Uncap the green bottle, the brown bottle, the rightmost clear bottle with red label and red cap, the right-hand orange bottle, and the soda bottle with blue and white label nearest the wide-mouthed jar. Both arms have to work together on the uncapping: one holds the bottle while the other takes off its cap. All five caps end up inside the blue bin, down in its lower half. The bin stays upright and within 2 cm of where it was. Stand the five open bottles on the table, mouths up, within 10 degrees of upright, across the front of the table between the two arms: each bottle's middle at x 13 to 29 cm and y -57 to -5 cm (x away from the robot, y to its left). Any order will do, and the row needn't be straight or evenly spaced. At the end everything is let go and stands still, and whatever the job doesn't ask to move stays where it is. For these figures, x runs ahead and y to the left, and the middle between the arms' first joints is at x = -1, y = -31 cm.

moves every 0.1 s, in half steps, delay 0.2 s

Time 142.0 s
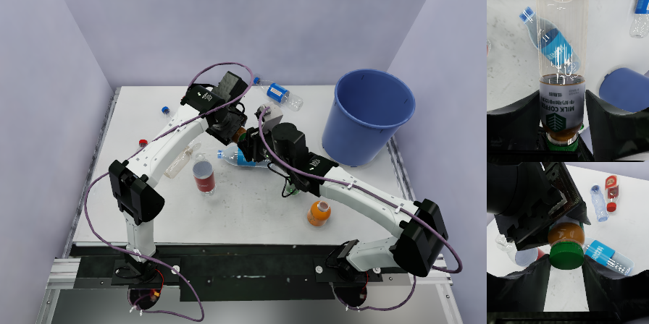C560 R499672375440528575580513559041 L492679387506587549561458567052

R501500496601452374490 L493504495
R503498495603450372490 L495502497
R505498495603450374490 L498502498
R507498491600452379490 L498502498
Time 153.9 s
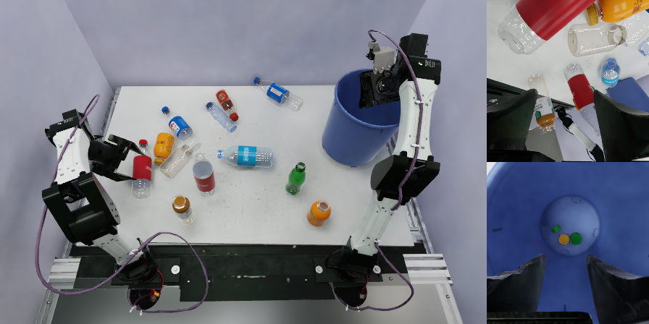C560 R591665407485579560598503520055 L415700373529592526542463583074

R336430400478520598500 L496484697549518547500
R330454397464516604500 L502484696549520545500
R328462399453512610500 L513492692544518542500
R332460399448512615500 L521500687542516540500
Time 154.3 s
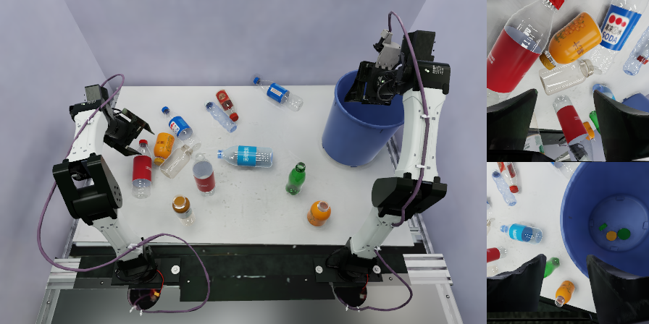C560 R571654395465570562591540507055 L416703399516591539559460570074

R354446412451510610500 L529510659535512533500
R376436423456506601500 L535518634528506526500
R409432442470500583500 L528510599523500517500
R431438457477496566500 L522500580520496511500
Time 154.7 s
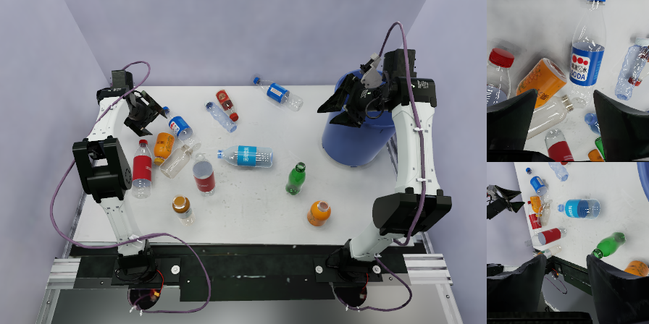C560 R550654381437562548563576484055 L423711420508588547570462560074

R456450474486494546500 L509480559519494507500
R471460482494494531500 L503466550519494505500
R482468484499494520500 L502462540517494504500
R486472484500494514500 L503462538517496504500
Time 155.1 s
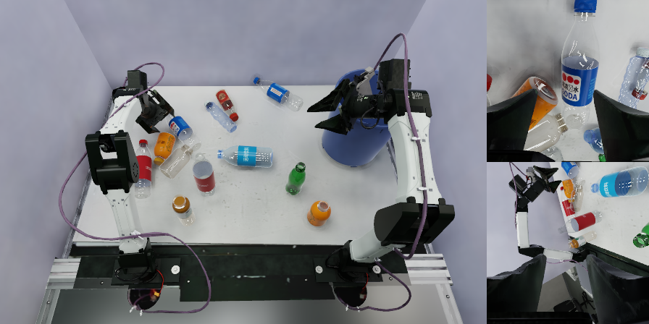C560 R544649378425550544544586475055 L425716425505588548572464559074

R487474482502494512500 L503464536516496502500
R489476481502492512500 L505466534514496502500
R489476481504492512500 L505466534514496502500
R489476481503492510500 L505466534514496502500
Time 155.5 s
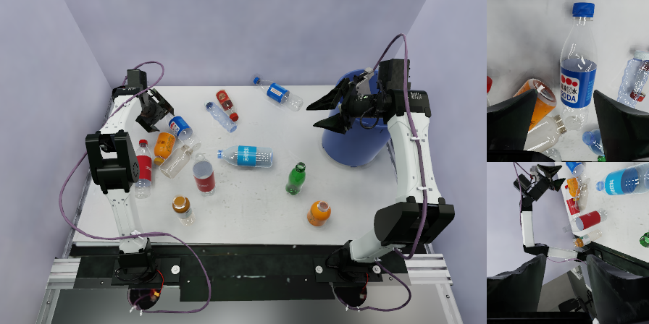C560 R543649378425549543542587474055 L425715425504587548572464559074

R490478483503494510500 L505468532514498502500
R490478483503494510500 L504468530514498502500
R490478483503494510500 L504468530514498502500
R491478481503494510500 L504468530514498502500
R491478481503494510500 L504468530514498502500
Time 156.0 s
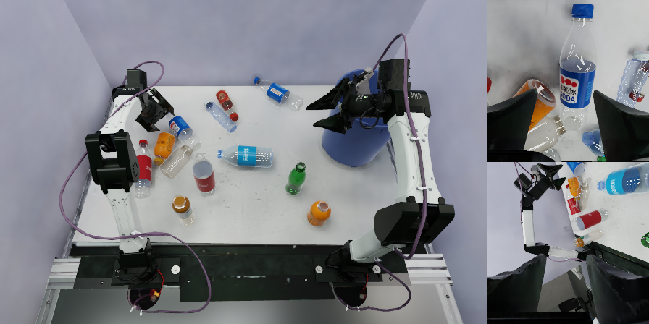C560 R543649378424549543542587475055 L425715426504587549572464559074

R491480483501494508500 L504468530514498502500
R492484487501494508500 L504468530514498502500
R494486489501494506500 L505474523512498502500
R494486489501494506500 L504484514506498501500
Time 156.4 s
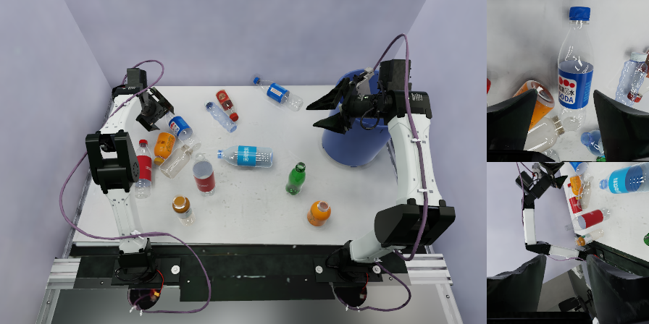C560 R543648377423548543541588476055 L425713428504586551572462558074

R495488491501496506500 L501492506
R495488491501496506500 L499494504
R495488491501496506500 L498494502
R495488491501496506500
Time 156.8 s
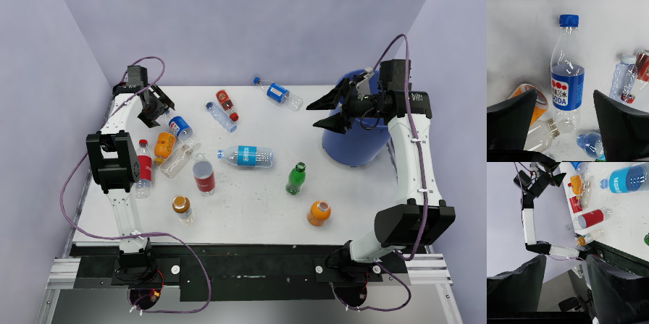C560 R543647377423547543541588476055 L425711430503584554572460557074

R495488491501496506500
R495488491501496506500
R497490492
R497492494
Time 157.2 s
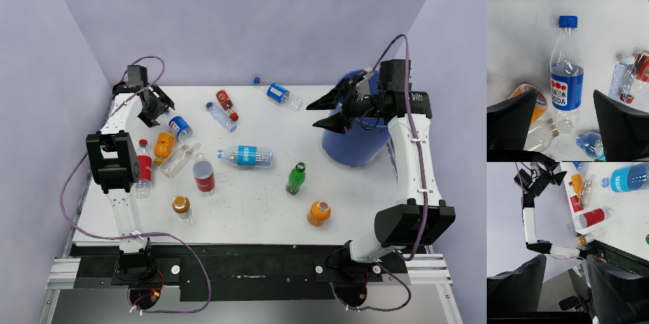C560 R542647377422546542540589476055 L425711430503584554572460557074

R499496496
R500496498
L499504496
L501504496
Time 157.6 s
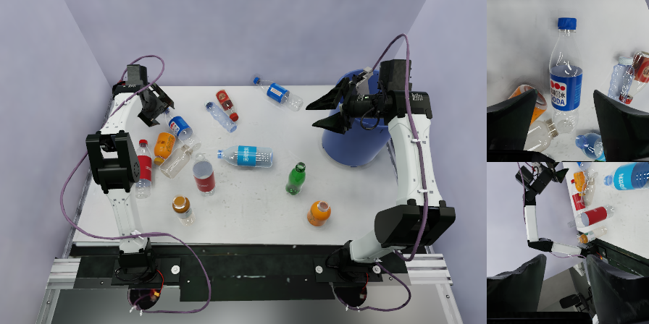C560 R542646376421545542539589476055 L425711430503584554572460558074

L505516503490508489500
L509530509481516479500
L514544512471522468500
L518558499462528461500
L514566484465522469500
L517560477473516478500
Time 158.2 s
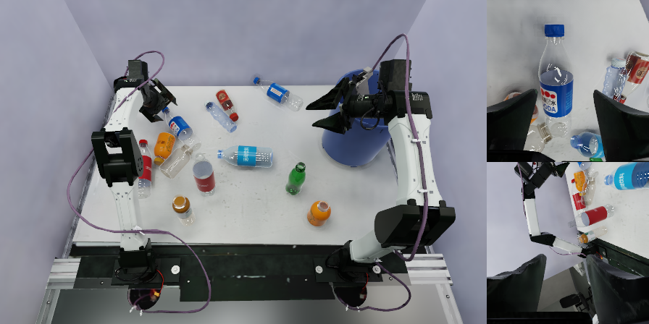C560 R542646376421545542539589476055 L427714437514586549571457555074

L520550471480512487500
L522528483491510491500
L518520495497508492500
L516520498499508494500
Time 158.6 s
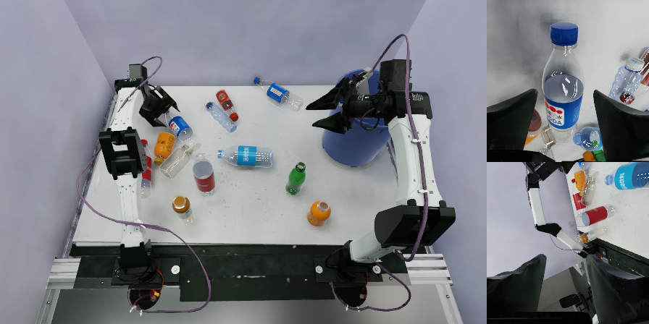C560 R542646376421545542539589477055 L428723436522590539570458558074

L516524500499508494500
L518526501499508494500
L520528501499508494500
L520528501499506494500
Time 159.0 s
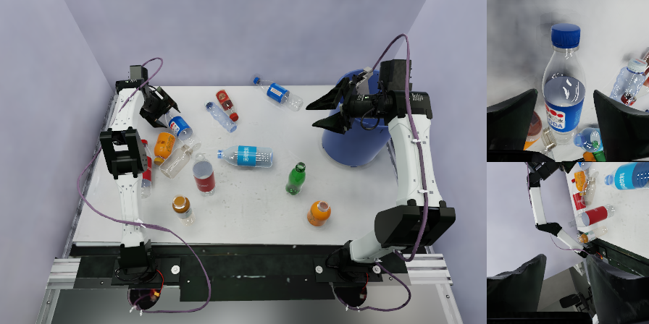C560 R542646376421545542539589477055 L428725436522590539570458558074

L518524501501506496500
L516520500501506496500
L514518496499506494500
L511514492497504494500
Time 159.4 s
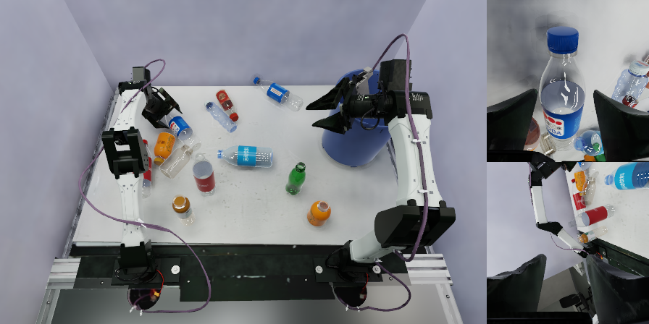C560 R542646376421545542539589477055 L429727437522589539570457557074

L509512493497504494500
L511512492497504494500
L509512493497504494500
L511512492497504494500
L509512493497504494500
L509512493497504494500
L509512493497504494500
L509512493497504494500
L511512492497504494500
L509512493497504496500
L507512493
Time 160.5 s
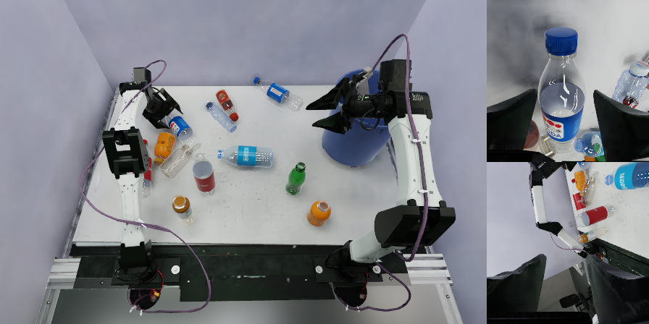C560 R542646376421545542539589477055 L430727437523589539570457557074

L505512493
L505512493
L505512493
L505512493
L505510493
L505508495
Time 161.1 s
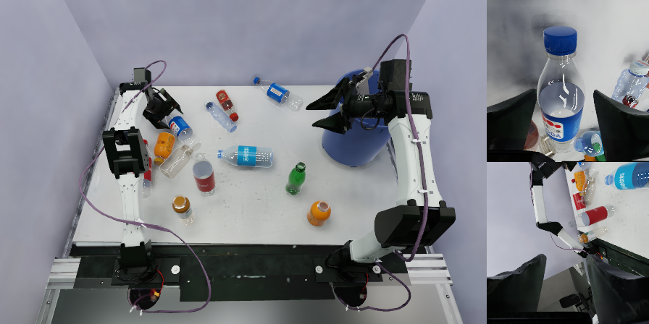C560 R542646376421545542539589477055 L430728437524589539570456557074

L504502497
hold
hold
L502502500500502500460
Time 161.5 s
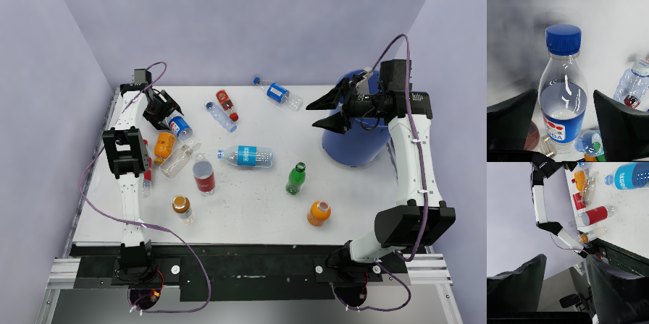C560 R542646376421545542539589477055 L430728437524589538570457557074

L504502499500502500460
L502502500500502500460
L502500500500502500460
L502500500500502500460
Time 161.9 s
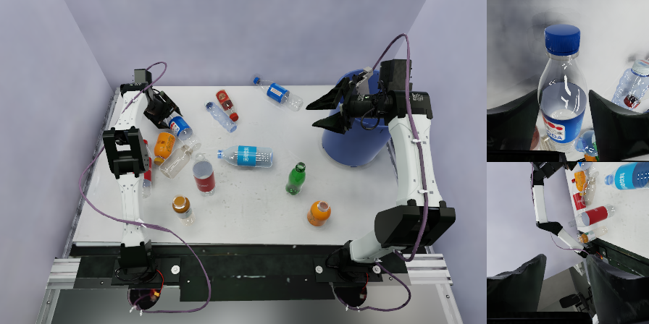C560 R542646376421545542539589477055 L431729437525589538570457557061

L502500500500502500460
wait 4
L504484499503502495490
L508468501509502491490
L517434504516500482490
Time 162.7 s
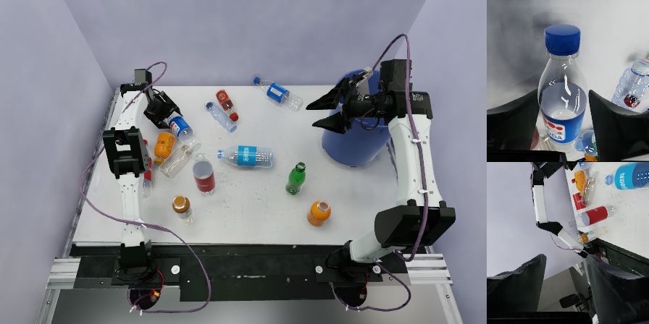C560 R542646376421545542539589477055 L431728437525589538570456556061

L523402505523500475490
L543358506531504475490
L565316515543508478490
L595294517563528499490
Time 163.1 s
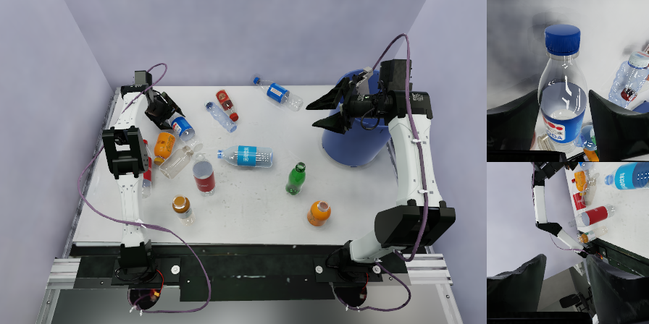C560 R542646376421545542539589477055 L435727435534586538567450554061

L623292511575546517490
L647314495583564541490
L652338488589572556490
L638364478593568568490
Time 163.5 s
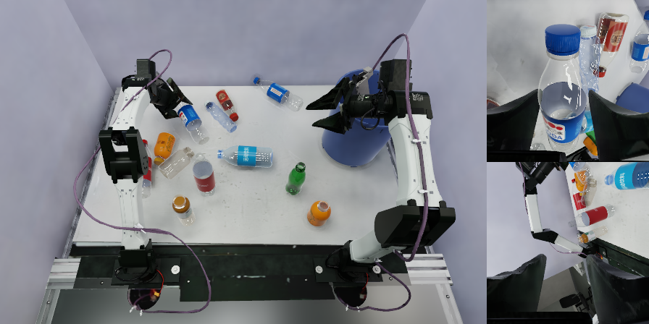C560 R542646376421545542539589477055 L451704436541575552576440526061

L622376476597562571490
L611376472607556571490
L609364474617554568490
L606358467627550571490
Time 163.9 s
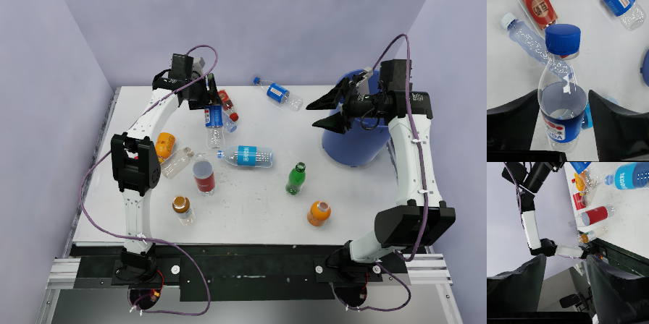C560 R542646376421545542539589477055 L478694428544567560590465473061

L604348463637546569490
L596346450641540569490
L588340439643534566490
L574338427640524559490
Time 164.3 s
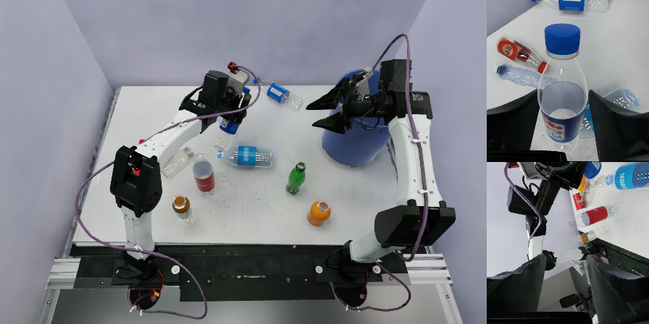C560 R542646376421545542539589477055 L499687415550548572575518436061

L565334416637516553490
L543340417623506537490
L527344421608498523490
L502358443586490508490
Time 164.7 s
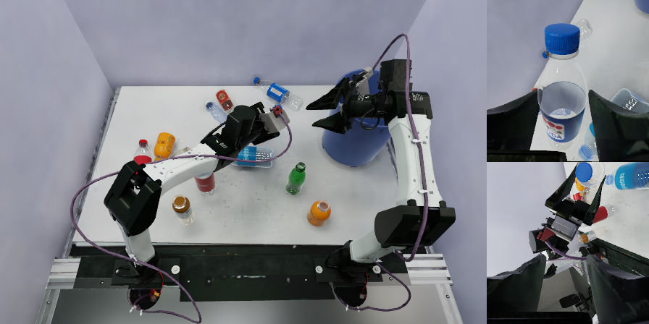C560 R542646376421545542539589477055 L517679399558523578544572446061

L484372460568486498490
L469388484547484489490
L463404495532486485490
L462416499522486483490
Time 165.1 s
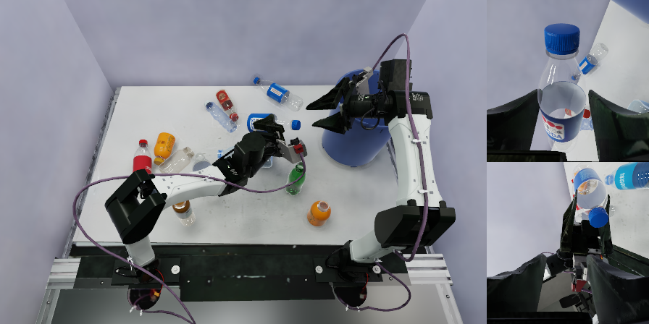C560 R542646376421545542539589477055 L523671390561505579533590470061

L464428499516488482490
L465434499514490482490
L467440499512492482490
L467442499510492482490
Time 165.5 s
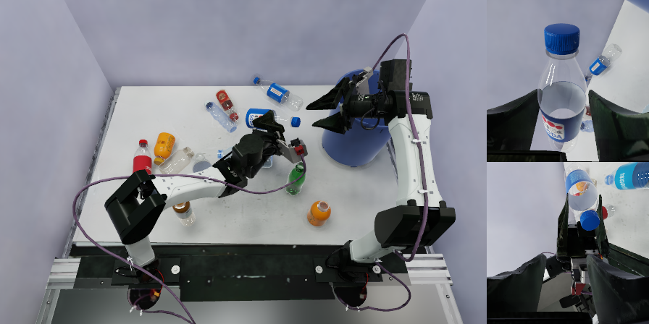C560 R542646376421545542539589477055 L522668391559500581534591475061

L467444499510492482490
L469444496510492484490
L469444496510492484490
L469444496510492482490
L467444499510492482490
L467444499510492482490
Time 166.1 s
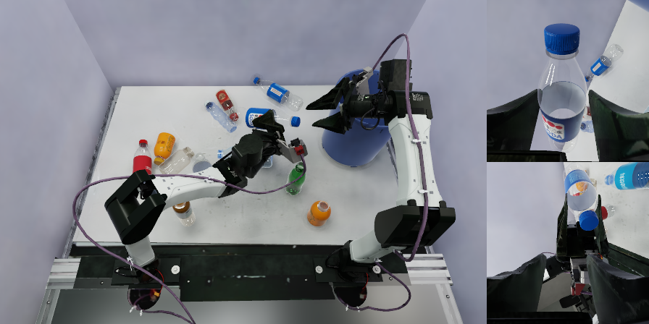C560 R542646376421545542539589477055 L522668391559500581533591476061

L467444499510492482490
L469444496510492482490
L469444496510492482490
L469444496508492483490
L467444499508492483490
L467444499508492483490
L467444499508492483490
L469444498508492483490
L469444496508492483490
L473448496508494485490
L477460497506494487490
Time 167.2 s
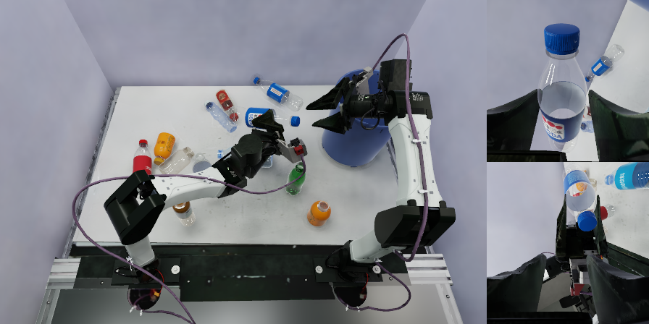C560 R542646376421545542539589477055 L521665390558498581535591477061

L480470501505494489490
L482472499505494489490
L480472501505494489490
R489524506503500504506 L488482500503496493490
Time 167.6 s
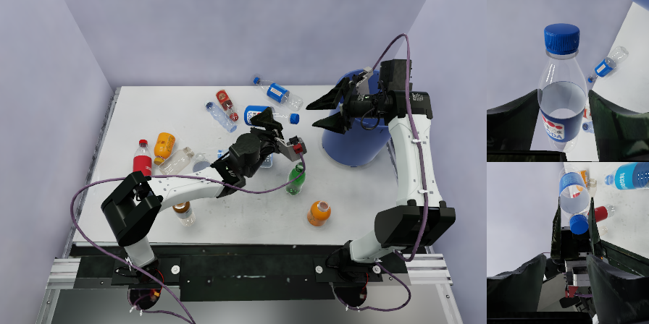C560 R542646376421545542539589477055 L521664390558497581536590478061

R479542511503500508506 L492490501501498496490
R474556514503498510505 L496496501500500498490
R472552516505498509500 L498500502
R471534522507498507500 L496500503
R471522522507500505500 L496498503
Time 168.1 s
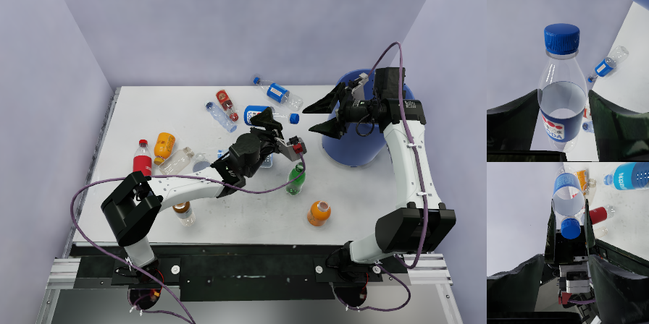C560 R539652377420543542536590476060 L521664390558497581536590478061

R470512518507500503500 L494498503
R474516516 L494498503
R480522515 L496500503
R484526514 L496500503
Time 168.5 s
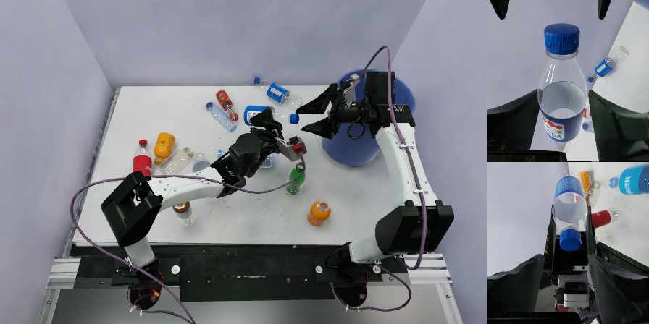C560 R535653379418539542534592480060 L521664390558497581536590478061

R484528516 L494498503
R486530516 L494498503
R490530514 L496498503
R494532513497504496500 L494500503
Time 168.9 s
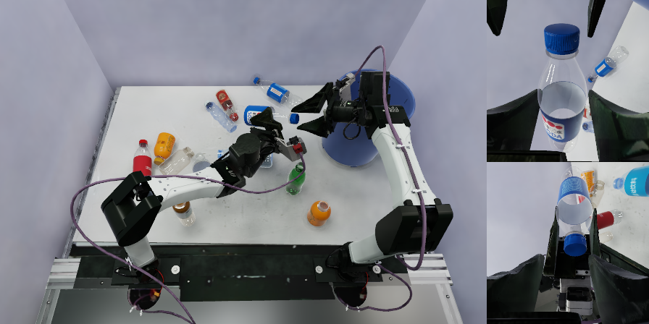C560 R533653380417538542533592481060 L521664390558497581536590478061

R498532512497504496500 L496498503
R497530510495504497500 L496498503
R499530510495504497500 L494498503
R499530510495504497500 L494498503
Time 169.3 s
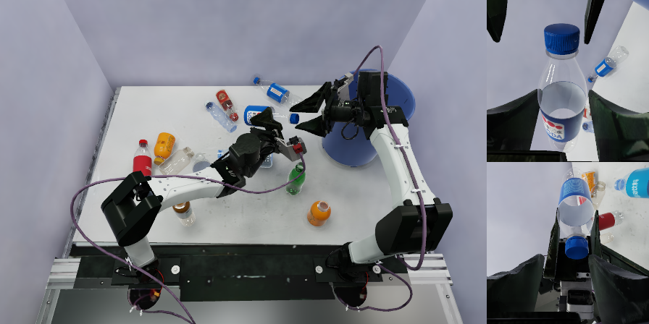C560 R532653380417538542533593481060 L521664390558497581536590478061

R499530508495504497500 L494498503
R499530508495504497500 L494498503
R499530508495504495500 L496500503
R499530508497504494500 L496500503
R499530508497504494500 L496498503
R499530508497502496500 L496498503
R499530508
R497530508
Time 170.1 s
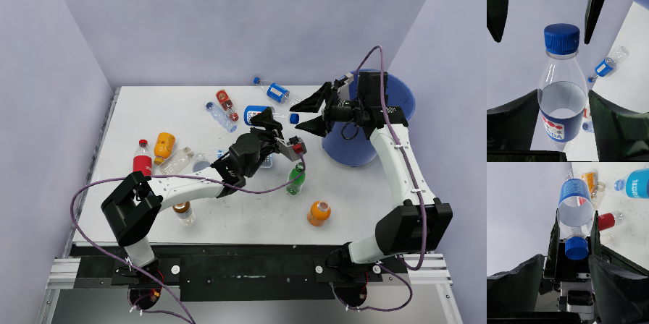C560 R532653380418538542533593481060 L521664390558497581536590478061

R497530508
R497530508
R497530508495502497500
R499530508495502497500
R499528506495502497500
R499524508
R499524508
R499524508
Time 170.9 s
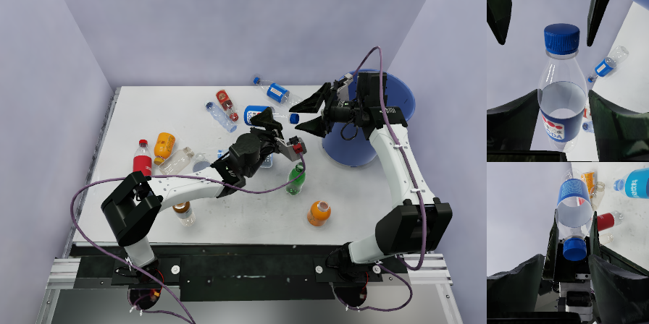C560 R532654380418538542533593481060 L521664390558497581537590477061

R499524508
R499524508
R499524508
R499524508497502496500
R501522506497502496500
R501516506
R501510506
R501510504
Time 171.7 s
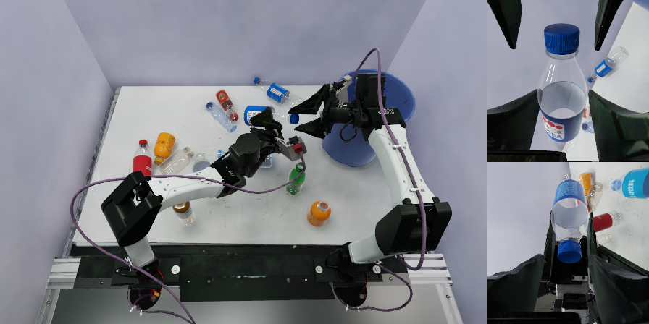C560 R532656381418539542533592480060 L521664390558496581537590478061

R501510504
R501510504
R501510504
R501510504
R501508504
R501506504
R501504504
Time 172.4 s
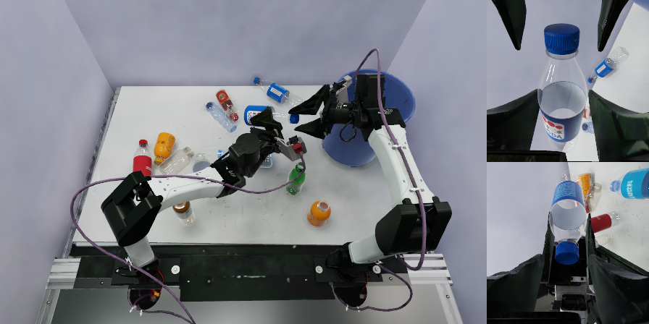C560 R532656381419540542534592479060 L521664390558496581537590478061

R500504502
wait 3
R500502502500500498460
R500500502500500498460
R500500502500500498460
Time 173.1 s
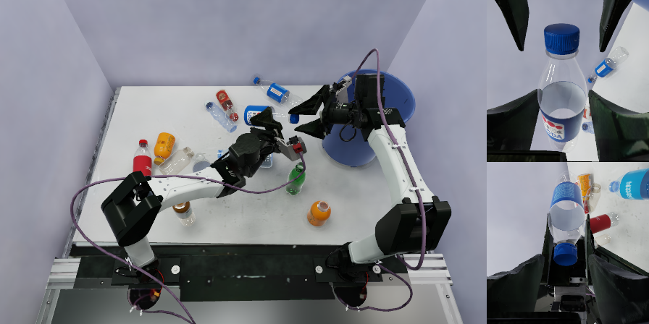C560 R532657381419540543534592479050 L521664390558496581537590478061

R500500500498500498472
R500498500498500498472
R500498500498500498472
R500498500526488484490
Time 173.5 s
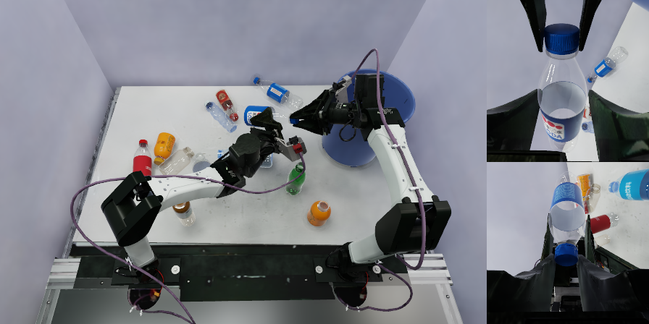C560 R532657381419540543534592480028 L521664390558497581537590477061

R500498500553476472490
R500498500587458455490
R502494500613446441490 L500496500
R504494499628440433490 L500496500
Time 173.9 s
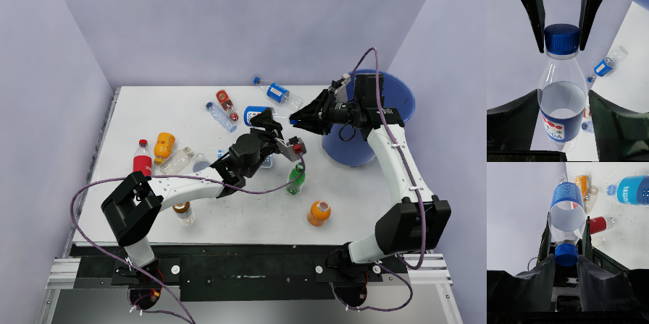C560 R532657381418539542542591496028 L521664390558497582537590477061

R506494499635436430490 L502496500
R508492497635436430490 L504494499
R509490495637436428490 L504494497
R515484492635438430490 L506490497
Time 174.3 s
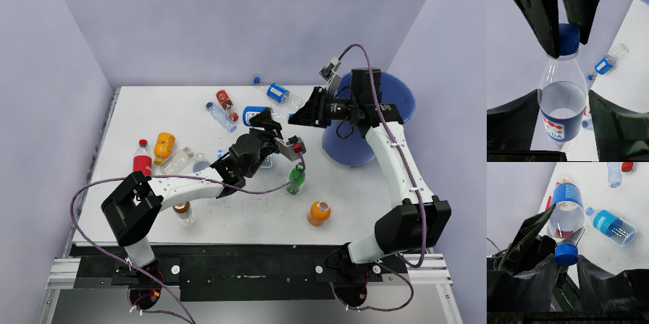C560 R532659382418539541557558558028 L520665391556498583536590478061

R519480489632440433490 L508488497
R520480487618444439490 L508488497
R522482485609450444490 L508492497
R530482482585460456490 L506494499
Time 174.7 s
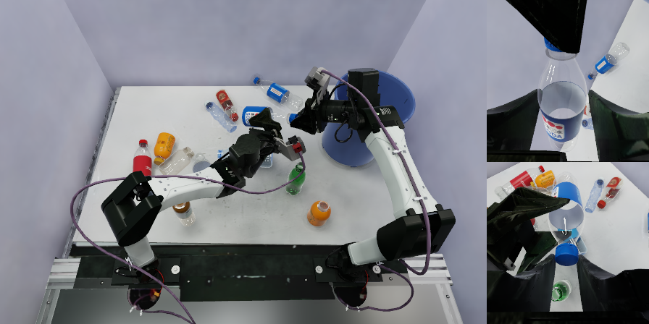C560 R533657382418539541543494590028 L520665391556497583537590478061

R537480476566468466490 L506496499
R545474473541480478490 L506496499
R550474467523488489490 L506498497
R535476465510492497490 L504496497
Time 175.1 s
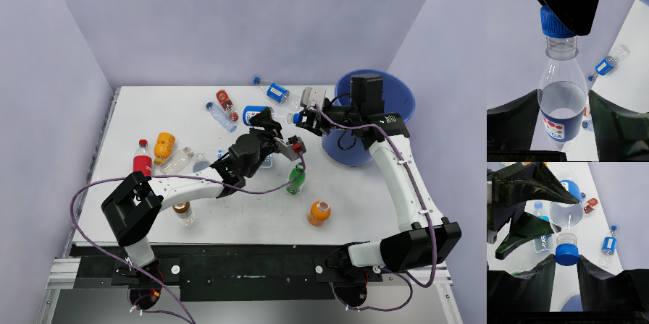C560 R537656381419541542522454586028 L520664390557496582537590478061

R516474467504492501490 L504498499
R500470470503492504490
R496470474503494506490 L504498499
R497468476503494506490 L504498499
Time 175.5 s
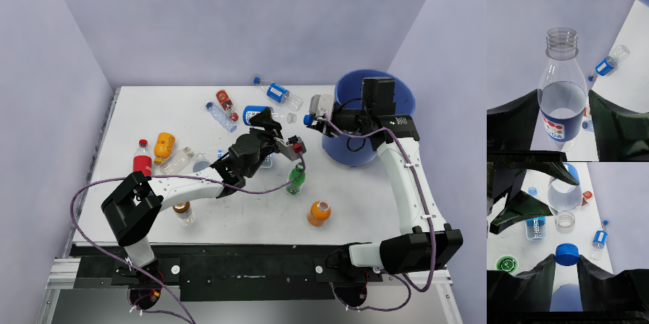C560 R542657380420543543519450585028 L520664390557496582538590478061

R497466476503494506490 L504498499
R497466476503496508490
R495466477503496508490
R495464479503496508490
